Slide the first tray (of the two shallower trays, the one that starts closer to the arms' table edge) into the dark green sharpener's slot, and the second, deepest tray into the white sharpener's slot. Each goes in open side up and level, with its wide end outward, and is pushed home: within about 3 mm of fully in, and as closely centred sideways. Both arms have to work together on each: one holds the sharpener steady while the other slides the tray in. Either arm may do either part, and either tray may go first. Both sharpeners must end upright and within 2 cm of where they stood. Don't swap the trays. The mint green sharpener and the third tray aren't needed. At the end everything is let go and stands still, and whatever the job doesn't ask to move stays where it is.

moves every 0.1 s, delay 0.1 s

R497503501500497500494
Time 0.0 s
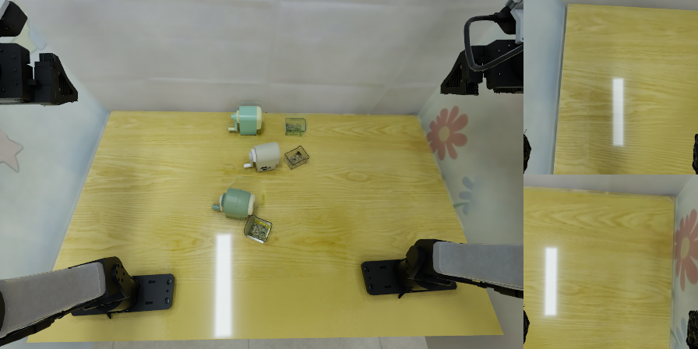C562 R592578336499589546600499505094 L415575324497588547600501506094

R495506502501494500494
R489513504502488500488
R482517505503481501488
R475517507506475501488
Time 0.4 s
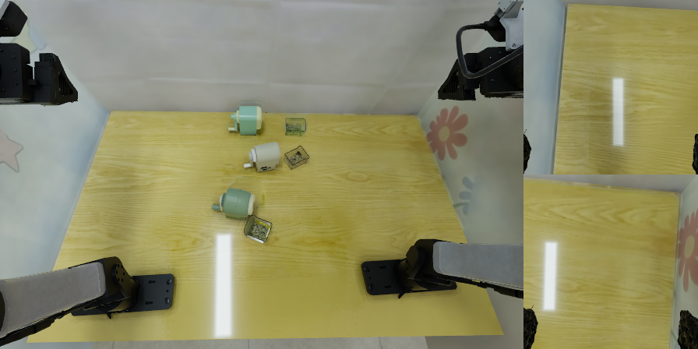C562 R590586336495591542599499514077 L415575324497588547600501506094

R470514508509472502488
R468513509510470502489
R468513510510469503494
R468513510510468503500 L505504501501503500494
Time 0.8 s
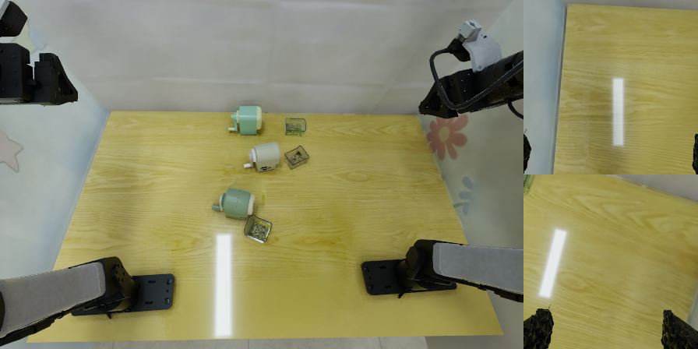C562 R583594338482590541592500539064 L415576324497588547600501506093

R468514510510468504500 L511508502502506500494
R468513509509469504500 L522515504504511500488
R469514509508470504500 L533516505508517500488
R474510508507476504500 L531508506511516500492
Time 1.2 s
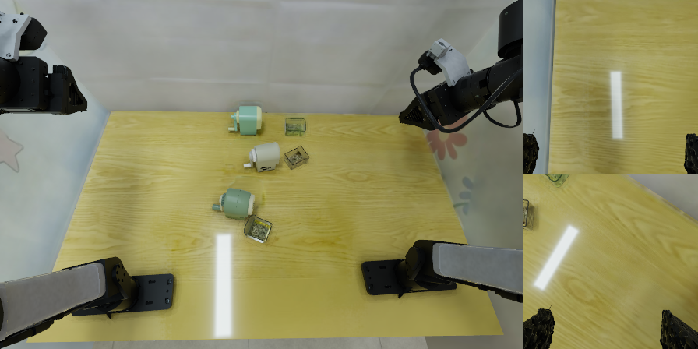C562 R576600340470587539578500562064 L421584323502590544600500496079

R475513507505477504500 L532507509513517499500
R475514506505477505500 L534508512514519499500
R475513505504478505500 L534510512512519498500
R474515505503477505500 L536510512513520497500
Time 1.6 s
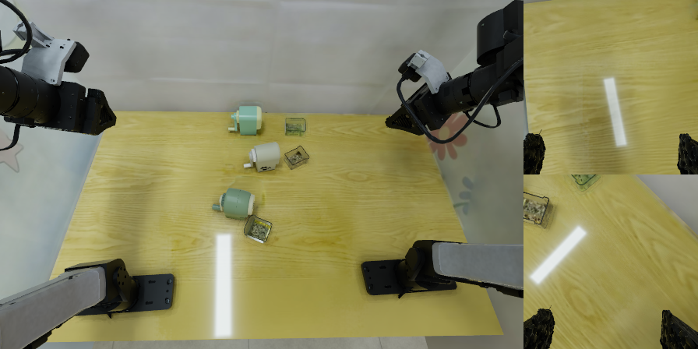C562 R572605341462586535567499574064 L430591324509588547598500482078

R473515505503477505500 L538509514514520497500
R475514503503478505500 L537508512513520497500
R475515502503478506500 L539507512514520496500
R474515502503477506500 L539508513514521495500
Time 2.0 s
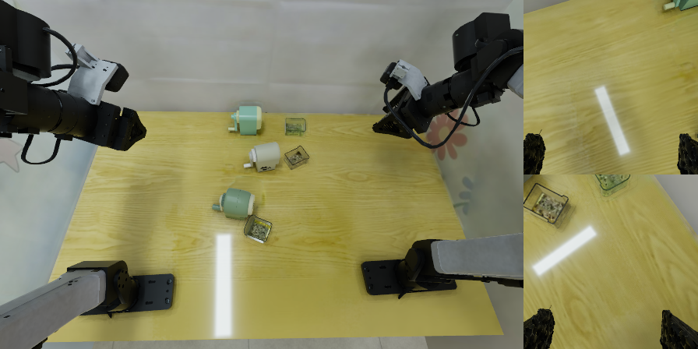C562 R567611343454585527550499587064 L441599326521585549593499463078

R475514501502478506500 L537508511513520495500
R474516500501478506500 L539507512513520494500
R474516500501477507500 L541507513514521494500
R475514500501479507500 L539506511513520494500
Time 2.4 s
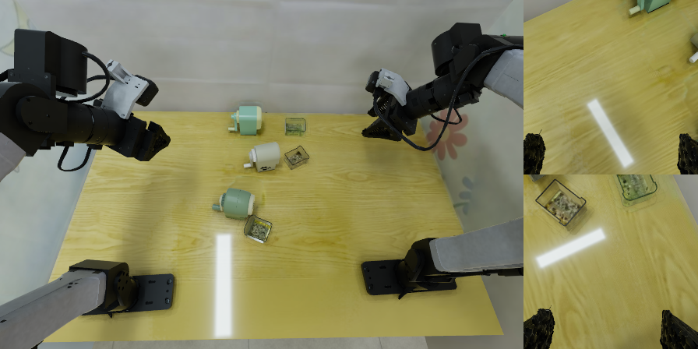C562 R561618344448584517532500595064 L451607328533581549584498446078

R475513500501478507500 L540508511513521493500
R474511501502477507500 L542510512512522492500
R475508502502479507500 L540511512510521493500
R475507503503479507500 L542513511510521492500
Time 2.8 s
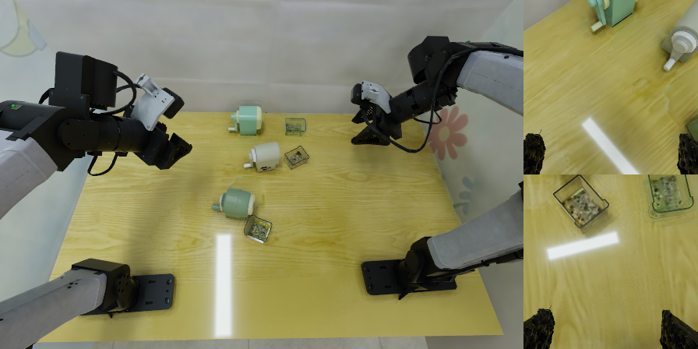C562 R556625345444583506513501599064 L461613329545577546573498432078

R475506503503478508500 L543512511511522492500
R476505503502479508500 L541511509510521492500
R476508502500479508500 L542511510510522491500
R475509498499478507500 L543511509510522490500
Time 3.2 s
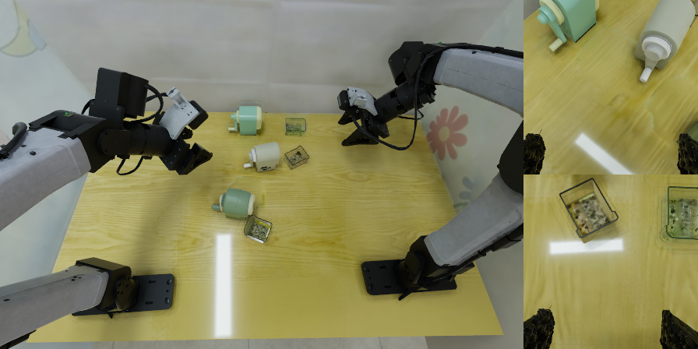C562 R552629348442581500496498600064 L470620331555573540562497422078

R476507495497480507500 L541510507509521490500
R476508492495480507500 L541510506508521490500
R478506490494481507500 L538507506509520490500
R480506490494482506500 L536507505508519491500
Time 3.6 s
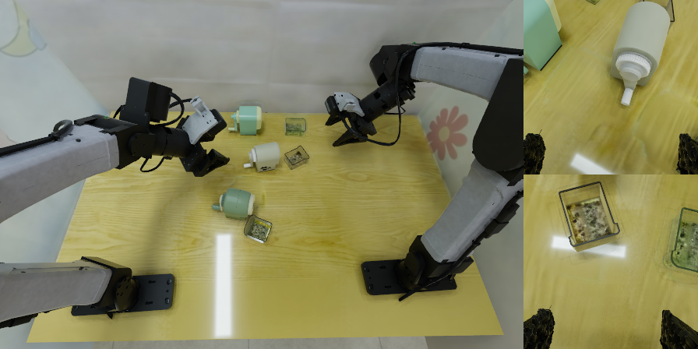C562 R546636351441580489475496597064 L481628333566568531546496411078

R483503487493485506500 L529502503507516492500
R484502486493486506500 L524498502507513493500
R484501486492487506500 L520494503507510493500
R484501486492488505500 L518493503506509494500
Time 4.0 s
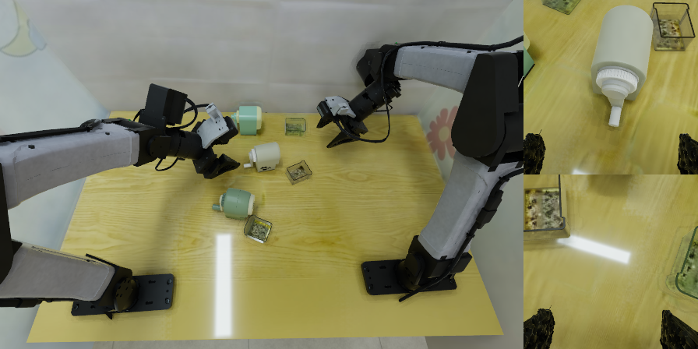C562 R543639352442579481463495593064 L486631334571565527537497407078

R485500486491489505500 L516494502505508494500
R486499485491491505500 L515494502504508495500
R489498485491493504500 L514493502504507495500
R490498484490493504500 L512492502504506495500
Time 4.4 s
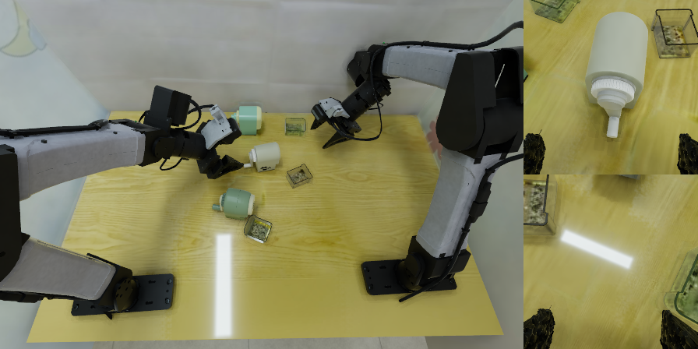C562 R541641352443579477455494589064 L488633334572565525535497406078

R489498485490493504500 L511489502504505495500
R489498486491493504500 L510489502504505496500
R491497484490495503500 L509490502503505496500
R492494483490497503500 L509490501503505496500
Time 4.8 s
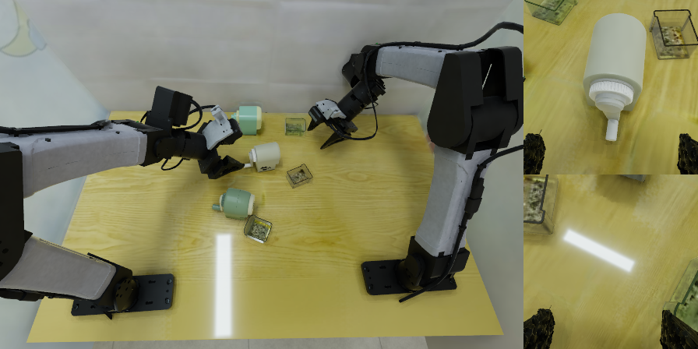C562 R540643353444579474451494587064 L488632334573564524533497406078

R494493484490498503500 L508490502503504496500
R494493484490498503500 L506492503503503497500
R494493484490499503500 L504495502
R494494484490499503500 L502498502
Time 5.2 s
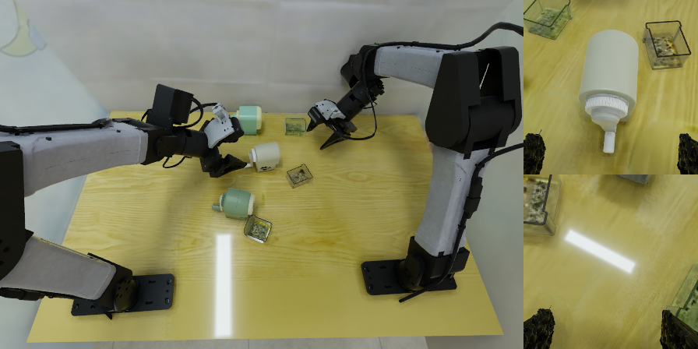C562 R539642352444578472450495586064 L490630334576561523530499405078

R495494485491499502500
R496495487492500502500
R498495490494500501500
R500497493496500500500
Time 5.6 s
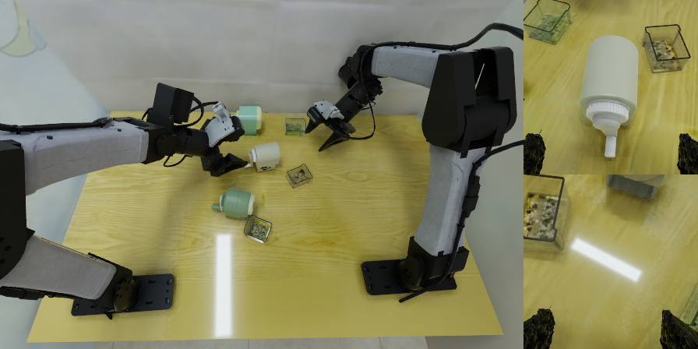C562 R538641349442575468449498586064 L491630335576560523530499404078

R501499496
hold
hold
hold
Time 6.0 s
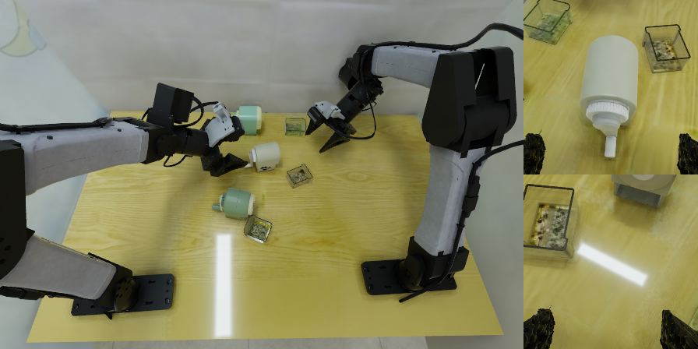C562 R538641348443574466449500586064 L491630335576560523530499404078

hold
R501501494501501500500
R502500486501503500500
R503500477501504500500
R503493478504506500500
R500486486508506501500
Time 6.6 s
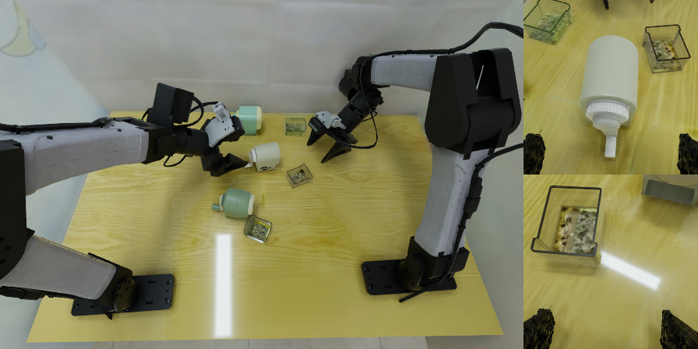C562 R540644338443573462451507587064 L491630335576560523530499404078

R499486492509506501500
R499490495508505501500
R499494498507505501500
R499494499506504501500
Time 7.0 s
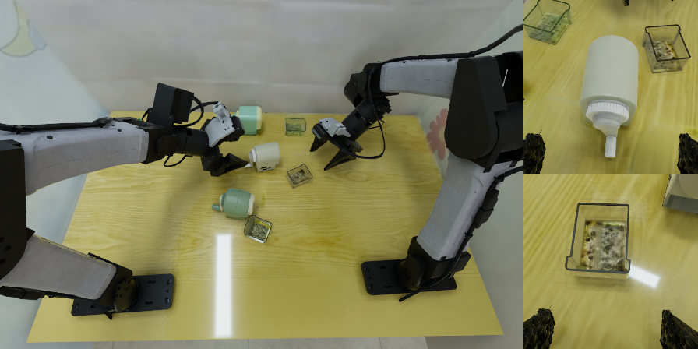C562 R540642334442574465454506588064 L491630335576560523530499404078

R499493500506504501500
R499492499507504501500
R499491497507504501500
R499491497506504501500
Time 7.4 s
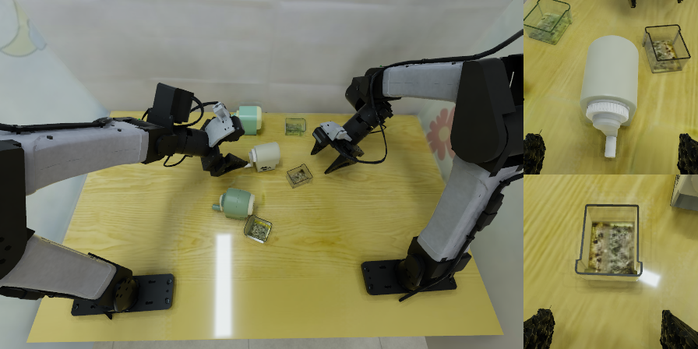C562 R541642332442574466455506589064 L491630335576560523530499404078

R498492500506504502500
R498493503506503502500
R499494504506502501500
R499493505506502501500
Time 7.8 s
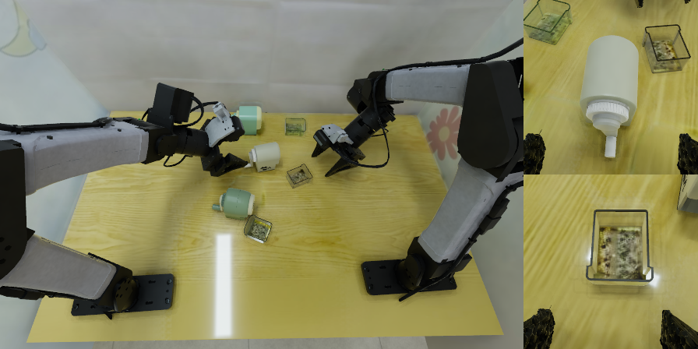C562 R541642331441574467456505590064 L491630335576560523530499404078

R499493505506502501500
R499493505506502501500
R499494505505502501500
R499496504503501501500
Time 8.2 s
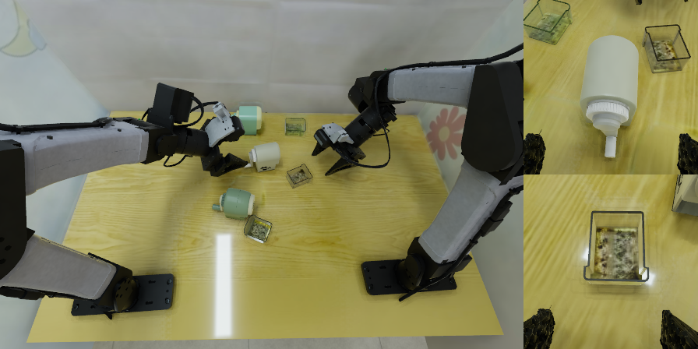C562 R540640332440575471457501590064 L491630335576560523530499404078

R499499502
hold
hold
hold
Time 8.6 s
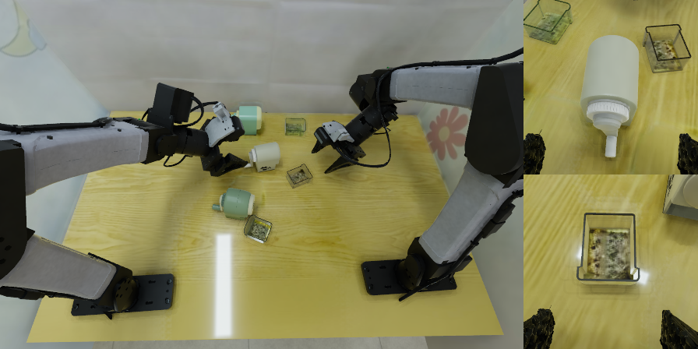C562 R540640333440575472458500591064 L490630335576561523530499405078

hold
R498504498 L503503500
R495508497 L507506501500502500500
R489515495500501500500 L517514504500505500500
R483521495 L524519508501507500500
R486517498 L520513507502505499500
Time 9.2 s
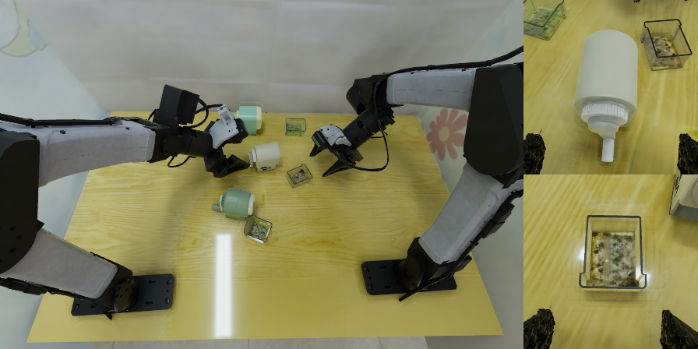C562 R537644329440574471457501590064 L495636335576562518526496403078

R487515501 L519510506503505499500
R488515503 L518507507504504498500
R489516500 L517507508504503498500
R491514500 L515509506503502499500
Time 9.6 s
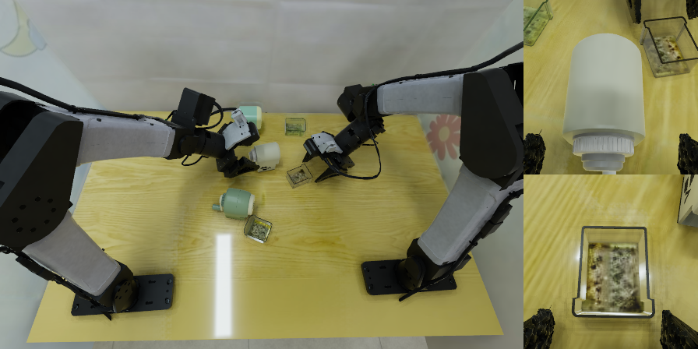C562 R534647329439575473458499591064 L500640337577562515522497403078

R494512502 L513506505503501499500
R496511502 L512504506503500499500
R497510500 L511503506
R498510499 L507502505
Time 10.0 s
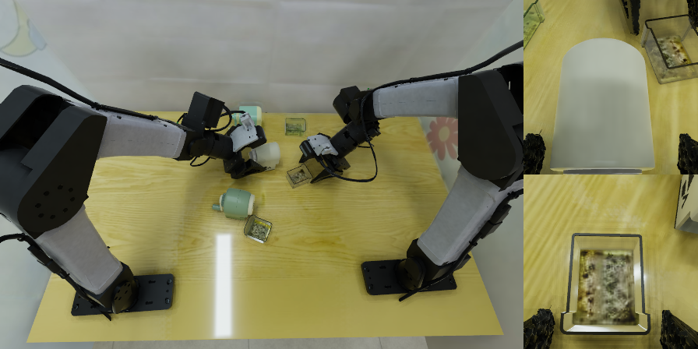C562 R532648329439575474459498591064 L503642338577562515521499402078

R499510498 L507502505
R499509499 L507503504
R499509499 L508504504
R499509499 L507503503
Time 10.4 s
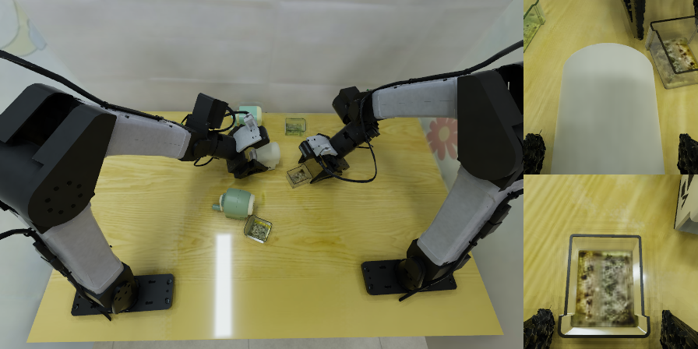C562 R532649329439575474459498591064 L505644338577562516521499402078

R500508499 L505501503
R500506499 L504500503
R500502500500500499494 L503499503501500498494
R500501500500500500494 L503500502500500499494
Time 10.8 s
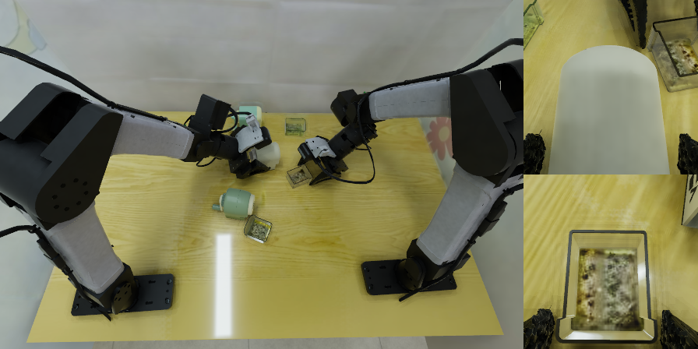C562 R532650329439575473459500591060 L505644339577562516521499402074

R500500500500500500488 L503499501500500499488
R500500500500500500488 L502499501500500499488
R501500500500500500488 L502500500500500499488
R501500500500500500488 L501500499500500499488
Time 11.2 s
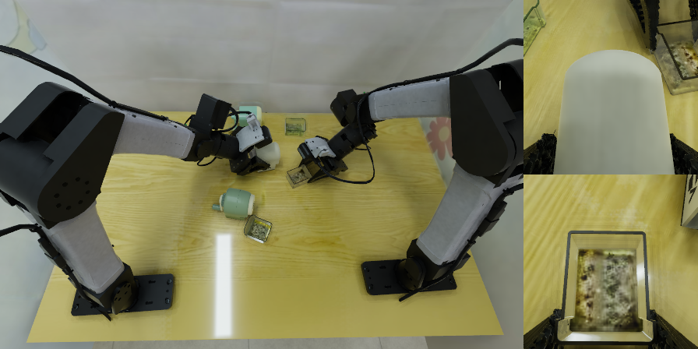C562 R532650329439575473459499591047 L506644340577561517522499402057

R500500500500500500489 L501500499500500499488
R500500500500500500494 L500500499500500500488
R500500500500500500494 L500501498499500500489
R501500500500500500494 L500501498499500500494
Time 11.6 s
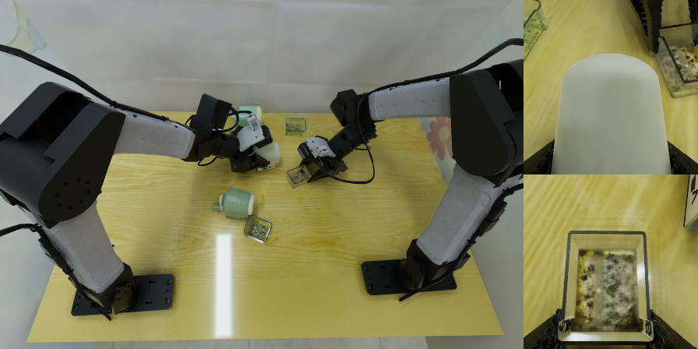C562 R532650329439575473459499591046 L506644340577561517522500402049

R500500500500500500504 L500501498500500500494
L500501498500500500494
L499501498500501500504
hold
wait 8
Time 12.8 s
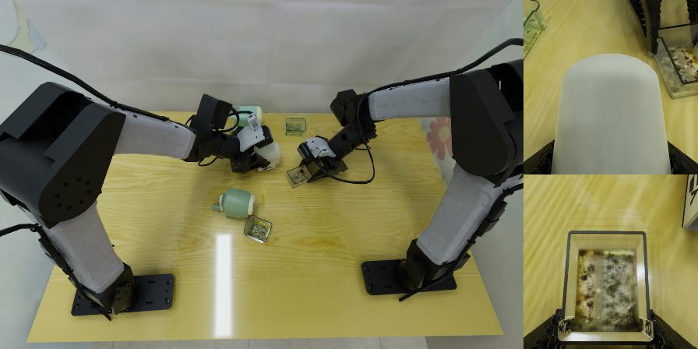C562 R532650329439575473459499591046 L506644339578561517521500402049

hold
hold
hold
hold
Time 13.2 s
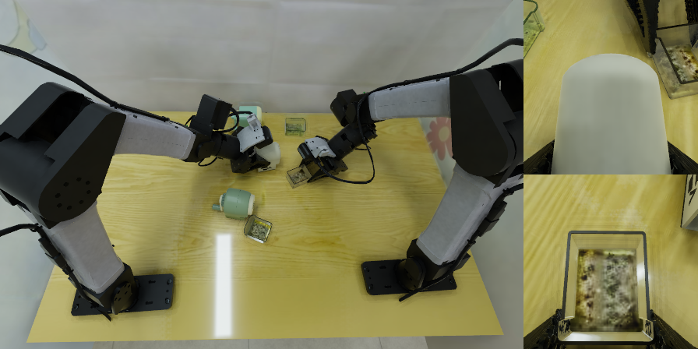C562 R532650329439575473459500591046 L506644339578561516521500402049

R500499502500503500500 L500501499
R500498505500506500500 L500502500
R498498515500513499500 L500503500
R497498524501517499500 L500503500
R499499525502516498500 L500503500
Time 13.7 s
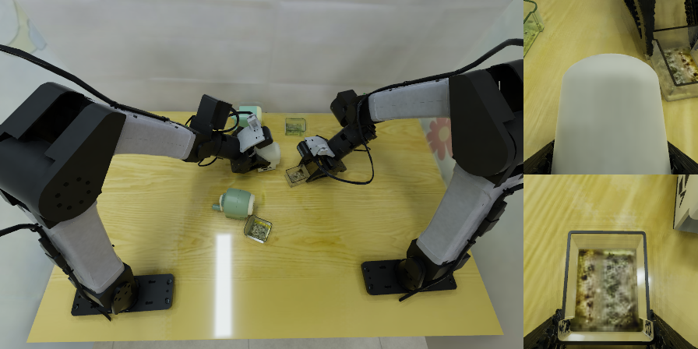C562 R530650331435572476468503595046 L506644339578561516521500402049

R500500528504515497500 L500503500
R501500527504514497500 L500503500
R501501526505513496500 L500503500
R502501524504512496500 L499503500
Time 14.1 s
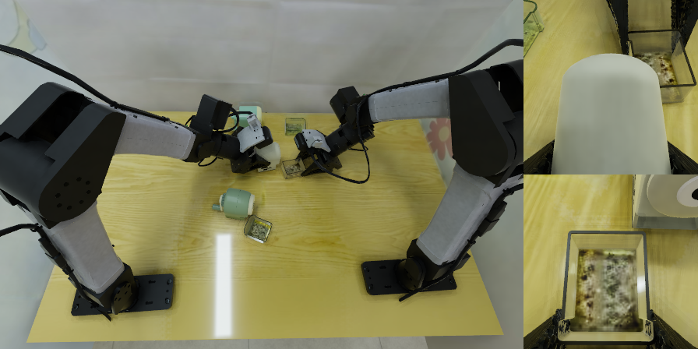C562 R528650335433572482478503597046 L507644339578560516521500402049

R503502522504511496500 L499503500
R504502520504509496500 L499503500
R504502519504508496500 L499503500
R504502518504508496500 L499503500
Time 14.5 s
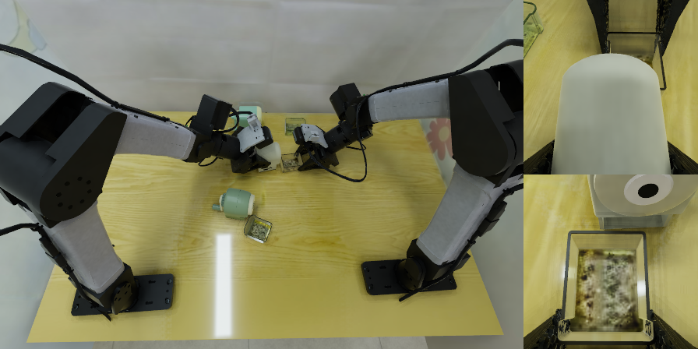C562 R527650339432572488486503599046 L507644339578560516520500402049

R504503519504508496500 L499503500
R505503517504507496500 L499503500
R505503514504505496500 L499503500
R505503511504504496500 L499503500
